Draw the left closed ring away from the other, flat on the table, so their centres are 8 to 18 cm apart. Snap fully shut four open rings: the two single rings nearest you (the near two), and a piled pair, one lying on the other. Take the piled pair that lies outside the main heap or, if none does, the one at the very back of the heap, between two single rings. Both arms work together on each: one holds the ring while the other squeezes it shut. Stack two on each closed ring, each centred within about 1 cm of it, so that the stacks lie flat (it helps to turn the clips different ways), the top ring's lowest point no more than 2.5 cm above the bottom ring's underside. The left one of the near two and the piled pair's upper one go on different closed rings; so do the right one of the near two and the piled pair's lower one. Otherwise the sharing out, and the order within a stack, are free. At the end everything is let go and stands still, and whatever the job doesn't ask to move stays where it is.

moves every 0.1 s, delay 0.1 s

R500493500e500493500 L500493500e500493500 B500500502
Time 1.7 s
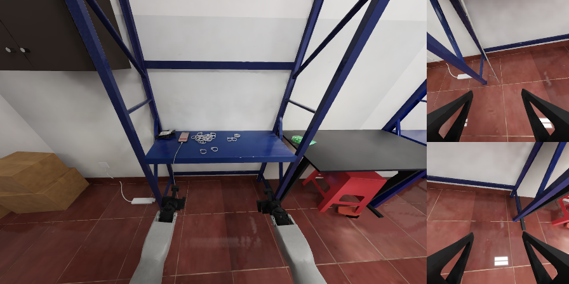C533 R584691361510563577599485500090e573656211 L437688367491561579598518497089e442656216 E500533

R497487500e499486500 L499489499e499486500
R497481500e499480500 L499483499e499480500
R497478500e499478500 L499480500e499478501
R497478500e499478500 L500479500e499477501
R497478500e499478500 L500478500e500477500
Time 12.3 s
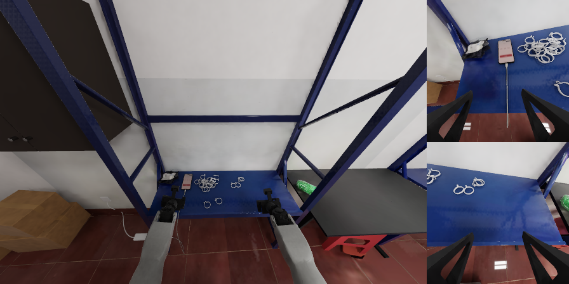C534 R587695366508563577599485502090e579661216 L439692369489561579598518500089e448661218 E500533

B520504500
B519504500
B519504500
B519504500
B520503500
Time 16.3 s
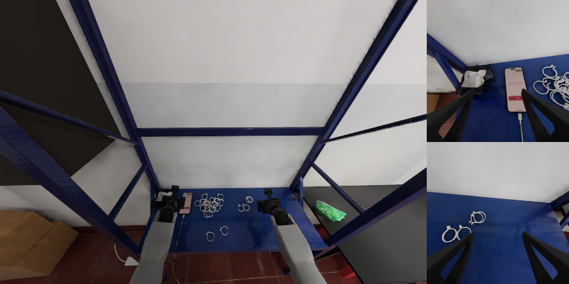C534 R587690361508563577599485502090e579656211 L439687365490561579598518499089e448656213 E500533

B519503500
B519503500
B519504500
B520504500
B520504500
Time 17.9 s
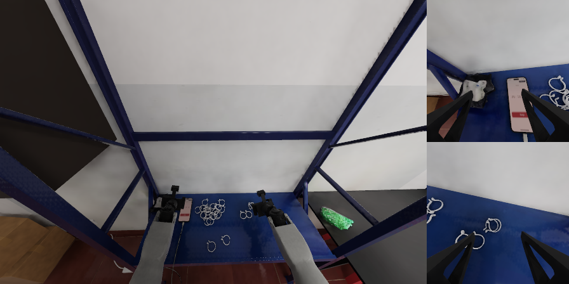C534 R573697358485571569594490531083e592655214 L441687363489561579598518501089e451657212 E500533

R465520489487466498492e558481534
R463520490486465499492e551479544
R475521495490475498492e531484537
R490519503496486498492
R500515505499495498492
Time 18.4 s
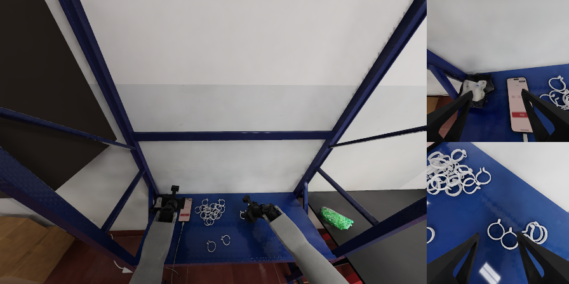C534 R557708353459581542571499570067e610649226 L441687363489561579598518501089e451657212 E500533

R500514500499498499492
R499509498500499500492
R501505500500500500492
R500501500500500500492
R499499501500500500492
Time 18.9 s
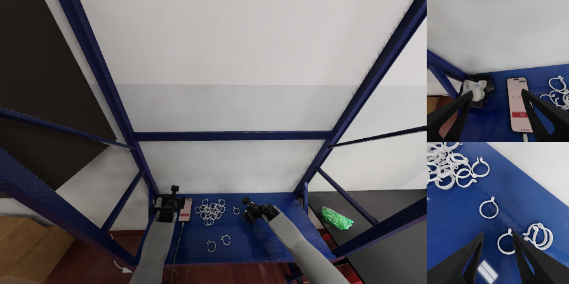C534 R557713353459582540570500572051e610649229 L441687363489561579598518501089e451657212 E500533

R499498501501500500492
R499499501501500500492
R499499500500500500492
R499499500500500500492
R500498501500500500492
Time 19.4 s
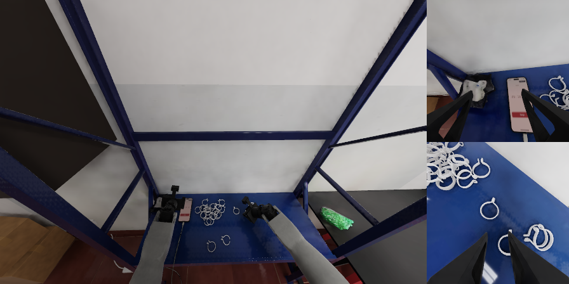C534 R557713353459582540570499572035e610649229 L441687363489561579598518501089e451657212 E500533

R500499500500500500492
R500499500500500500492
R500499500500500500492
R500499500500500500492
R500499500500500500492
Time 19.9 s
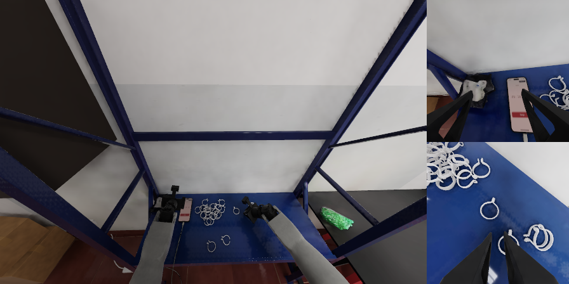C534 R557713353459582540569499572019e610649229 L441687363489561579598518501089e451657212 E500533

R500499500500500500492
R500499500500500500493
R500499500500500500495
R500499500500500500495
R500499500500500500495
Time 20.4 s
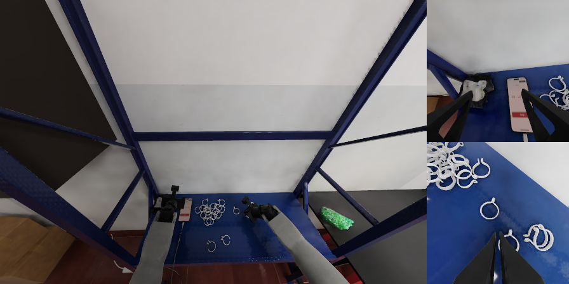C534 R557713353459582540570499572003e610649229 L441687363489561579598518501089e451657212 E500533

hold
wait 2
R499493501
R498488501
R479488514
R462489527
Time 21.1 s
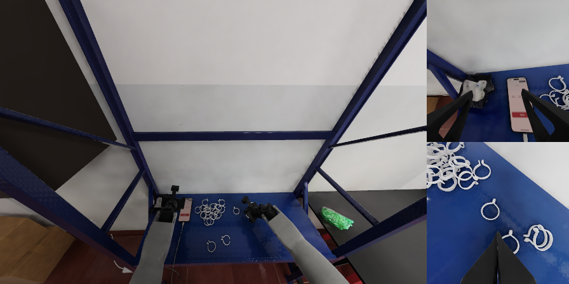C534 R555711353460582540570499572000e608649230 L441687363489561579598518501089e451657212 E500533

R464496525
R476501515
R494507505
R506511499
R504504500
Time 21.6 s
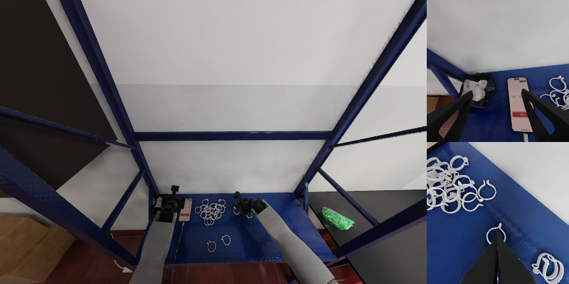C534 R545713360459582540570500572000e601650237 L441687363489561579598518501089e451657212 E500533

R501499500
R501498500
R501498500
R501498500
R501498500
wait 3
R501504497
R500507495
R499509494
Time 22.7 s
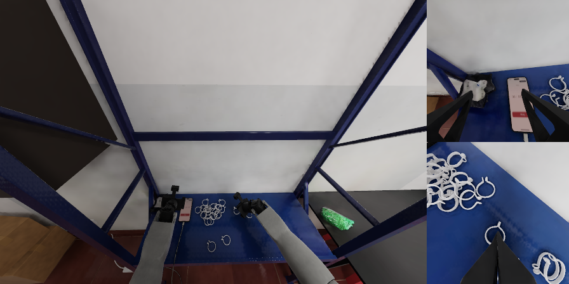C534 R544713360459582541569499572000e601650237 L441687363489561579598518501089e451657212 E500533

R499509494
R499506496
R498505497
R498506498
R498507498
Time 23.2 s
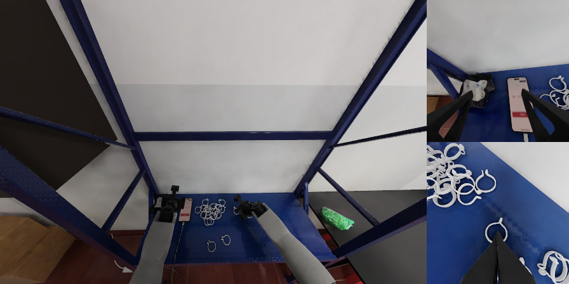C534 R545716358459582541570499572000e601651235 L441687363489561579598518501089e451657212 E500533

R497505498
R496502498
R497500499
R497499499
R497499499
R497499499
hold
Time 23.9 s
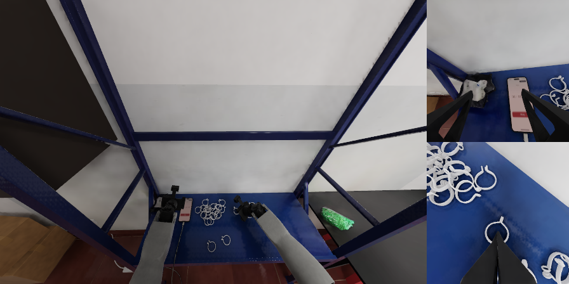C534 R545718358459582540570499572000e600651235 L441687363489561579598518501089e451657212 E500533

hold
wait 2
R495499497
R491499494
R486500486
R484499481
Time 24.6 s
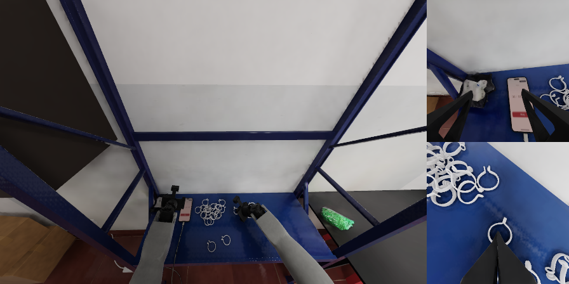C534 R542718356459582541570499572000e599651233 L441687363489561579598518501089e451657212 E500533

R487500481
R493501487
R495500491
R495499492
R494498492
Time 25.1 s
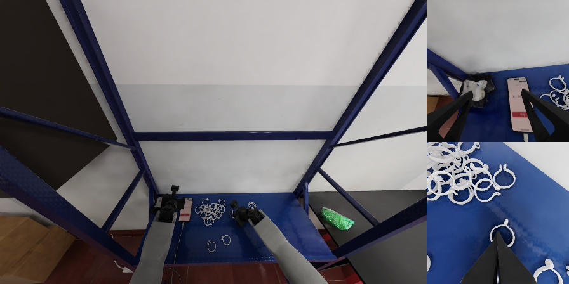C534 R538718350459582541570499572000e598653228 L441687363489561579598518501089e451657212 E500533

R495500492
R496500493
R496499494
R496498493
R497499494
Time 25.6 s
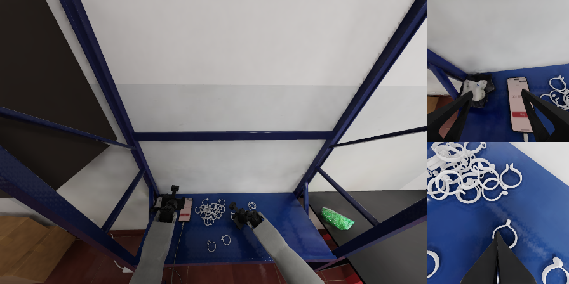C534 R536719347459582541570499572000e598653226 L441687363489561579598518501089e451657212 E500533

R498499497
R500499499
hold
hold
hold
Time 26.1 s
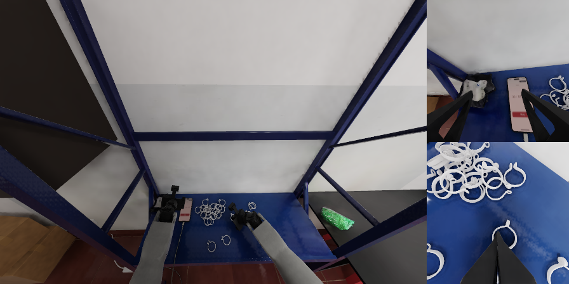C534 R535719346459582540570499572000e598653225 L441687363489561579598518501089e449656212 E500533

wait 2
R500493501 L527502499502513495495
R500487501 L554505498505525491495
R504474502 L564507497506531490492
R507464503 L556511494505530491492
R533472514498496497520 L555510496505530491492
R556485525496493494520 L556507498505529491492
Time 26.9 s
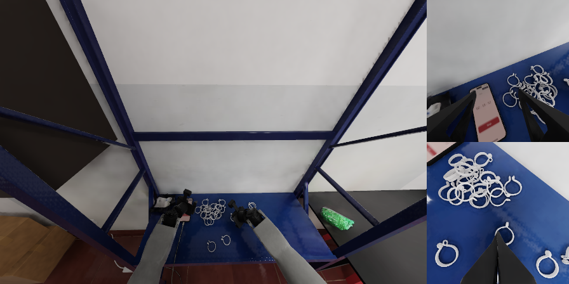C534 R535708345457582537567501574005e603651228 L473693360541551576588501452075e441655214 E500533

R576493536496493491514 L559502503506529490492
R581490542497494490500 L559501504507529489492
R571491536496492491500 L559503503506530489492
R562495531496492492500 L559504503506530489492
R542504522498496495500 L555501507506527490492
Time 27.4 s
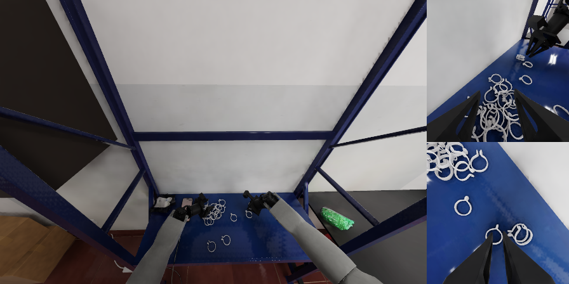C534 R568707360465591524556500583019e619641244 L505697358583533544549495413058e439653230 E500533

R521504513 L538496509505516493492
R507512503 L540496507504516493492
R500511498 L530496503503513494492
R500509499 L516503502500507498492
R499506500 L506494504501501499492
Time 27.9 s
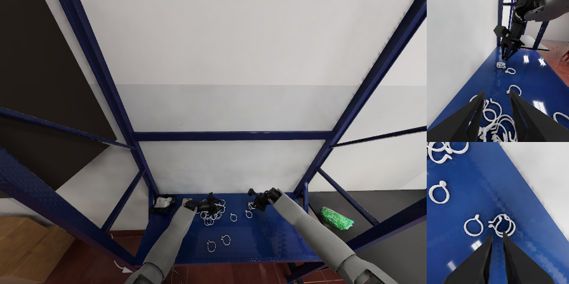C534 R575711363467592523556499583019e621638249 L521698359595522523525495403042e447650246 E500533

R499503500 L501496502501500500494
L499498501
L499498501
L499498501
L499498501
hold
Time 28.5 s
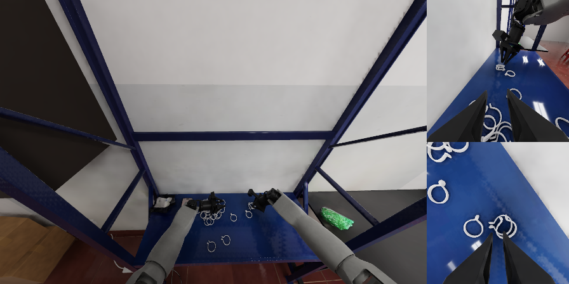C534 R574712363467591523556499583019e620638249 L522697359595521523524495403036e448650247 E500533

R499503500500499500500
R498505500501498500500
R498506500
R498506500
R498506500
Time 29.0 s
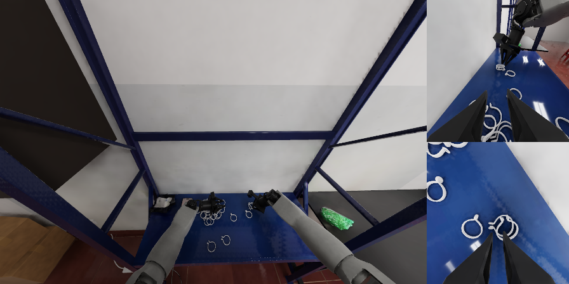C534 R574714363466591523554499584019e620638249 L522697359595521523524495403036e448650247 E500533

R499507500
R498504500
R498501500
hold
hold
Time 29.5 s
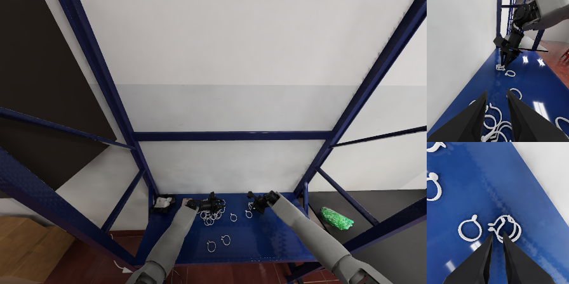C534 R574717363466591523554499584019e619639249 L522697359595521523524496403036e448650247 E500533

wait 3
R499498501500500500495
R498498502500500500495
R498498501500500500492
R499498501500500500494
R501499500499500500495
R501500499499500500495
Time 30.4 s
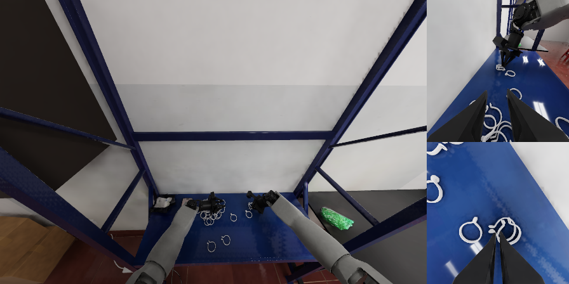C534 R573717363466591523554499584005e618639250 L522697359595521523524496403036e448650247 E500533

R501499500500500500495
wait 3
R501494500500500500509 L504501501
R500489500 L508502501499500499500
R499477500 L511502502498500498500
R499467500 L513502502
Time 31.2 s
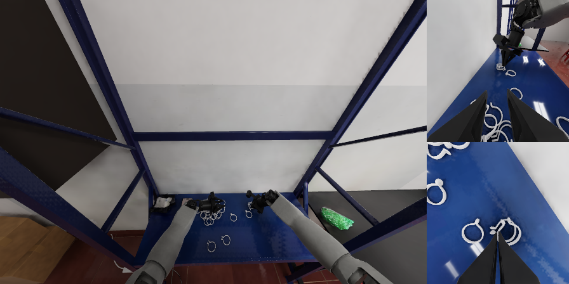C534 R571713363465591523554499584002e619638250 L522699360595521523525495403036e449650248 E500533

R488471499501493501500 L515501502499499498500
R475481498501487503500 L515500502498500498500
R461489497502482504500 L520503503
R453491498502480505500 L525503505
R449492499502479506500 L524501505
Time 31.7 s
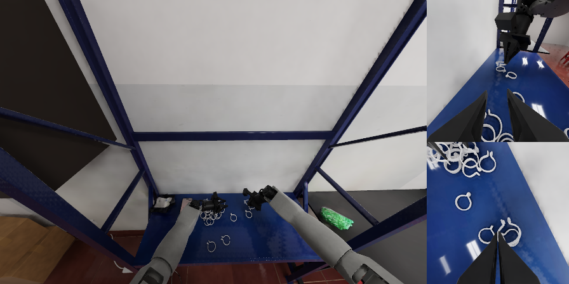C534 R558705361457589515533500594002e620636253 L529701361595520523525492404036e454649250 E500533

R449492500503479506500 L520500504
R470493503502488503500 L512500503
R490495503501497501500 L508500502
R501497502 L504500501
R505499501 L503500500
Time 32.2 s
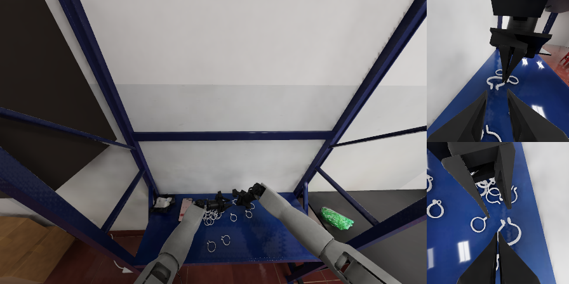C534 R543703361449586508514499599002e615636259 L534701363595519523525492403036e458649253 E500533

R504500500 L503499500
R503500500 L503499500
R502500500 L503499500
R502500500 L503499499
L502499500
